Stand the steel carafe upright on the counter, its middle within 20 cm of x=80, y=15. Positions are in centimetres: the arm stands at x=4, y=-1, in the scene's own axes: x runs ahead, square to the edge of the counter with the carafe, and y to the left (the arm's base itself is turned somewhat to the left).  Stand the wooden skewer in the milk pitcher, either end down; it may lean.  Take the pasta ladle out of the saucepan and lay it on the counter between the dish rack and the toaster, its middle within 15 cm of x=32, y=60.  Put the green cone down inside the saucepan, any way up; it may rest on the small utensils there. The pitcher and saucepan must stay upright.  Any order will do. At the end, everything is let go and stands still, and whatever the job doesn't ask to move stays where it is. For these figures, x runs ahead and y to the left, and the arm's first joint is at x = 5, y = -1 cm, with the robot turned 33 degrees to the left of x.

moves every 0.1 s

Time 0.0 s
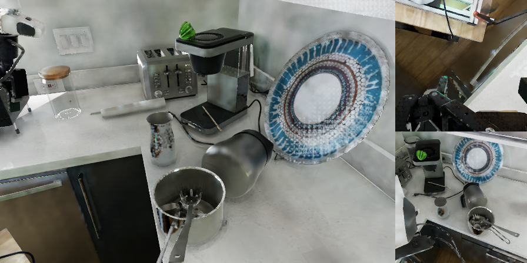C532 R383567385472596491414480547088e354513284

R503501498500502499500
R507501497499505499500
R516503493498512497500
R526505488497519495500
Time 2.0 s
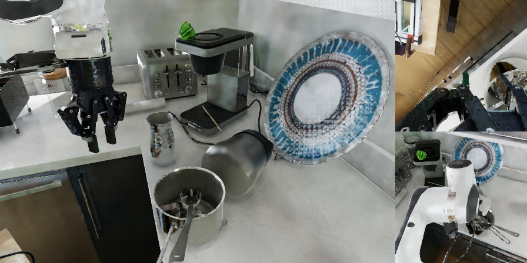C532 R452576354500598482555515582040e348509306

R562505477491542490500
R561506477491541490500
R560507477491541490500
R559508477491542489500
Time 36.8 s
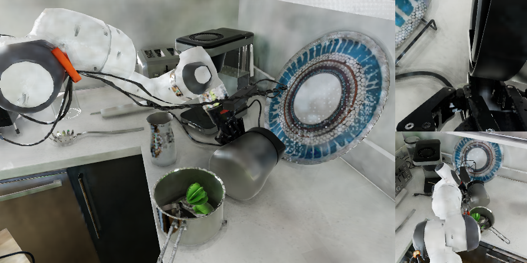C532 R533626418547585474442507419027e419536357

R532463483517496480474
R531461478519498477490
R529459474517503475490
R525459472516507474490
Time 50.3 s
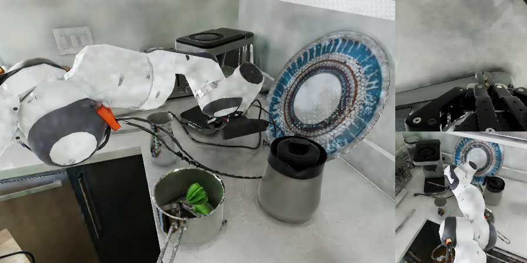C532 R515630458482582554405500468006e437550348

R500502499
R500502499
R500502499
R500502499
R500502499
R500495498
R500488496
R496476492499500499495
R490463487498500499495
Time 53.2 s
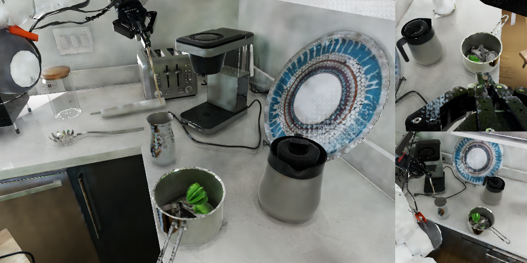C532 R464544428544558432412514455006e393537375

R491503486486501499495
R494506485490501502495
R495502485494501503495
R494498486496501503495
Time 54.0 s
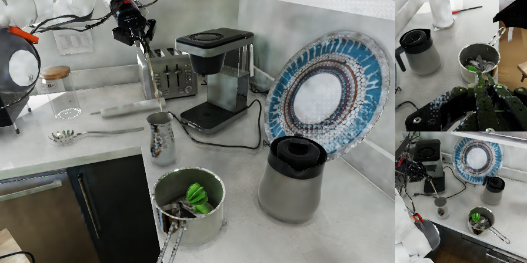C532 R463547427545550426412512455006e392537375

R494495489499500504495
R495498492499500504495
R496501495499500504495
R498503498
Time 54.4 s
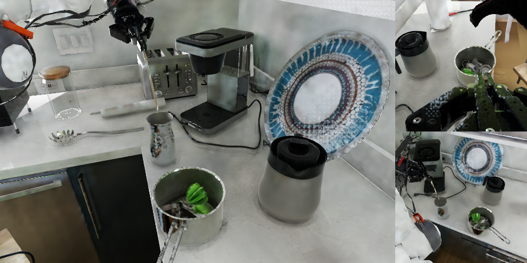C532 R462545424543551425411509455006e391534373

R499503501
R500503502
R500501502
R500501502
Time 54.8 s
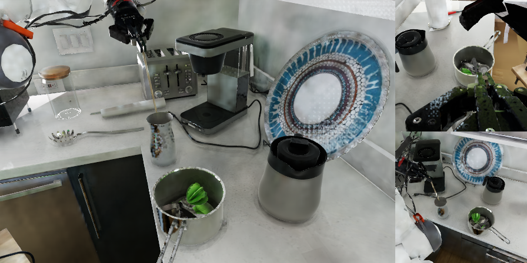C532 R462545424543551425411508454006e391534373

R501501502
R501501502
R501501502
R501501502
R501501502
R501501502
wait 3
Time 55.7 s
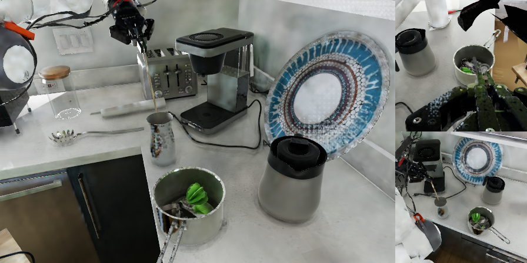C532 R462546425543551425411508455006e392535374

hold
hold
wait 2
R500506499
R501513499
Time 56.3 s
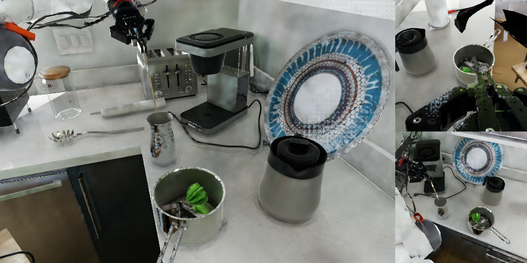C532 R462546425542551425411508455006e392535374

R503533499
R505551498
R508566497
R509572494501499497495
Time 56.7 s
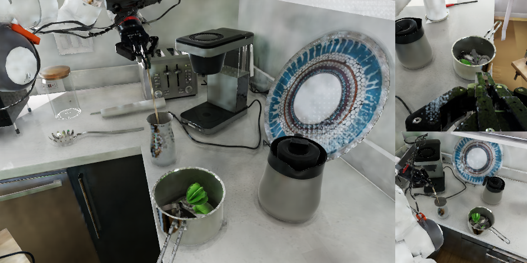C532 R463560426541551424411506456006e394535373

R507570491502499497495
R504567490502499497495
R502554489502499498495
R500544490502499498495
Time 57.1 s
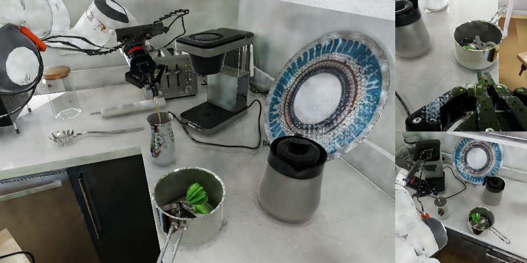C532 R466580426541550424411506456006e396534371

R499531491503499498495
R498523492503499498495
R497514493504499498534
R497508493504499498534
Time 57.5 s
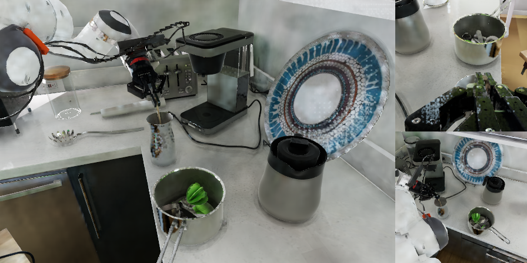C532 R466587425542549424411506455012e397534371

R497505494504499499532
R497503494503499499522
R497503494503499499513
R497503494503499499500
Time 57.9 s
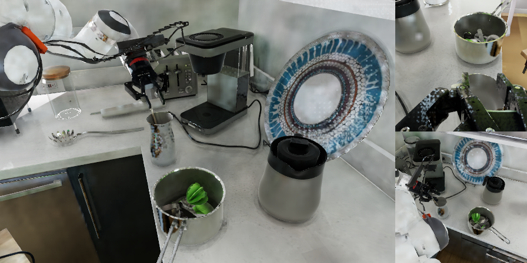C532 R466587425542550424411507455040e396533370

R497503494
R497504493
R497505494
R498506496
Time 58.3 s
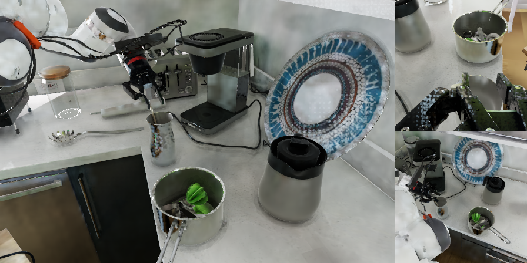C532 R466586424543552426411509455040e396530367

R499505499
R500503500
R501501502
R502499502
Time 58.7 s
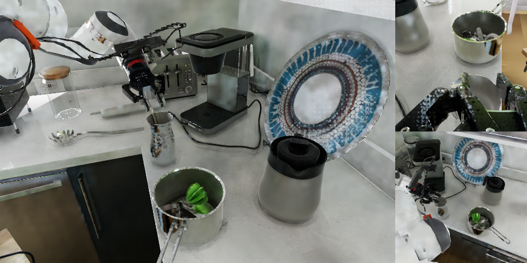C532 R465588423543551426411508454040e396529367

R502499502
R502499502
R502499502
R502499502
R501499502
R501500502
R501500502
hold
R500496502
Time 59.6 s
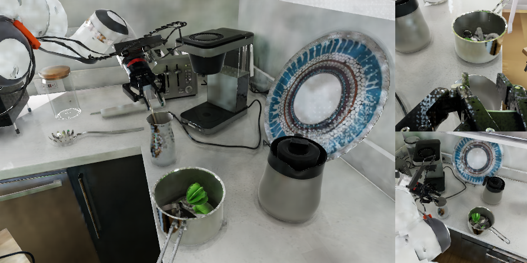C532 R465587423543551426411509455040e396529367

R499491503
R497476506
R494462509
R488452515
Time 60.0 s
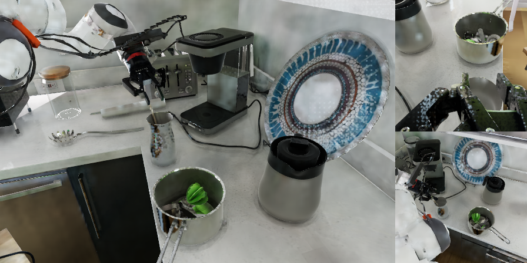C532 R466582425543553427411510455040e395530368

R484448522
R482455525
R482463526497501500500
R487476521497502500500
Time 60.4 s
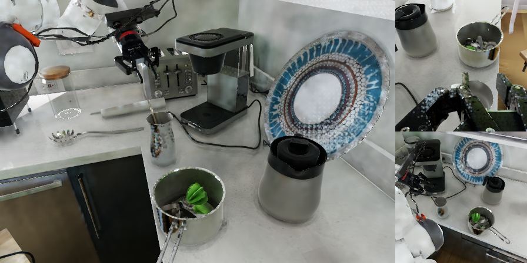C532 R462569431544553428412510453040e393534372

R491484516497502500500
R495492509497502501500
R496495504498502501500
R497496501
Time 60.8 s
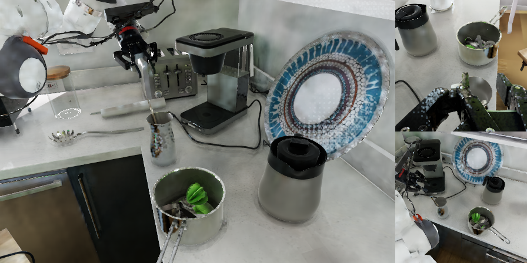C532 R460566435543553427412509454040e392541379

R497495499
R496494498
R495494498497501500500
R496495498
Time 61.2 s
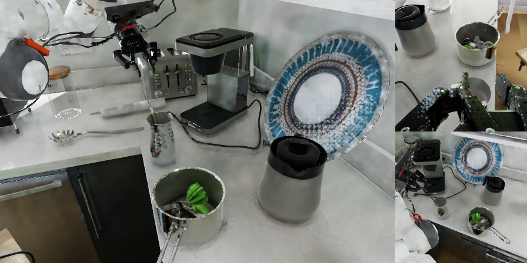C532 R460565435542552426411509455040e392543380

R497497500
hold
hold
hold
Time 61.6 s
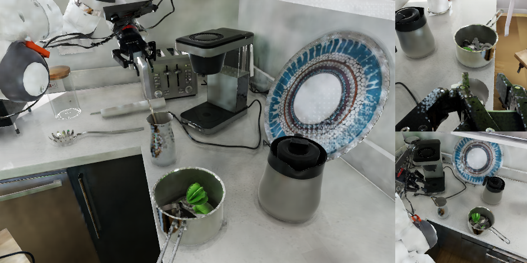C532 R459565435543551425411508455040e392544381

R502500499
hold
hold
hold
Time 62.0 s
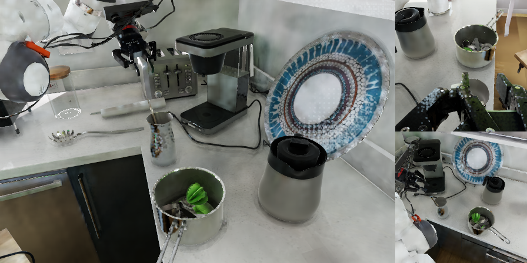C532 R459565435542551425411508455040e392544381

hold
hold
hold
hold
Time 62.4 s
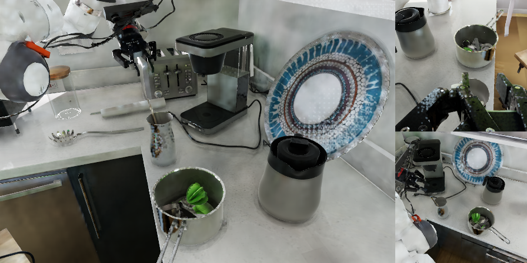C532 R459565435542551425411508455040e392544381

hold
hold
hold
hold
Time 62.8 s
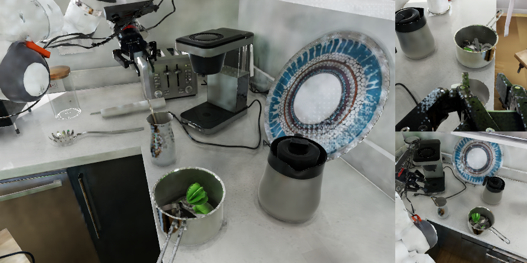C532 R459565435542551425411508455040e392544381

done
